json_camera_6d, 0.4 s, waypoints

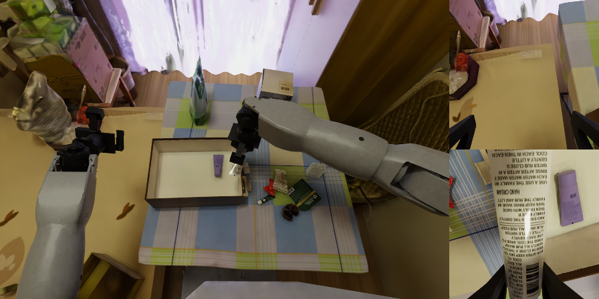R 65 -4 794, -3 48 88, -95 -30 13, 30. L -395 -57 753, -9 -40 91, 99 10 14, 89. Base. Head 0 62. Camera 860, 2 -47 -88
{"right": {"position": [0.065, -0.004, 0.794], "rotation": [-0.325, 0.827, -0.460, -0.945, -0.299, 0.130], "gripper": 0.030}, "left": {"position": [-0.395, -0.057, 0.753], "rotation": [0.144, -0.912, -0.383, 0.985, 0.097, 0.140], "gripper": 0.089}, "base": [0.000, 0.000, 0.000], "head": [0.000, 1.083]}

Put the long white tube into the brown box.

{"right": {"position": [-0.004, 0.009, 0.799], "rotation": [-0.274, 0.840, -0.469, -0.961, -0.251, 0.113], "gripper": 0.024}, "left": {"position": [-0.395, -0.057, 0.753], "rotation": [0.144, -0.912, -0.384, 0.985, 0.097, 0.141], "gripper": 0.088}, "base": [0.000, 0.000, 0.000], "head": [0.000, 1.083]}
